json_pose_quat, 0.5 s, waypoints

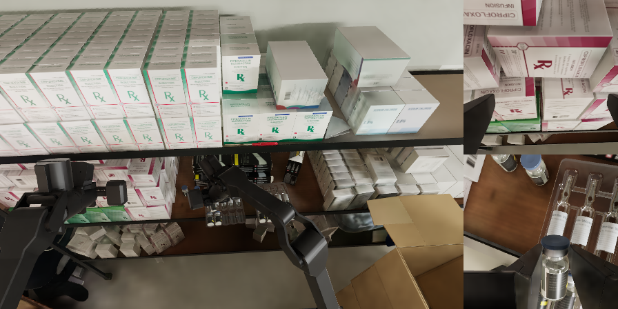R 406 13 91, 28 30 -91, 31 -93 -21, 16. L 351 304 289, 76 -2 -65, -3 -100 -1, 86. Camera -44 -36 853, 66 -4 -75, -6 -100 0
{"right": {"position": [0.406, 0.013, 0.091], "rotation": [0.133, -0.968, -0.137, -0.164], "gripper": 0.016}, "left": {"position": [0.351, 0.304, 0.289], "rotation": [0.003, 0.907, -0.016, 0.421], "gripper": 0.086}}

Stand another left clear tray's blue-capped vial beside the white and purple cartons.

{"right": {"position": [0.432, 0.081, 0.074], "rotation": [0.216, -0.852, -0.276, -0.390], "gripper": 0.002}}
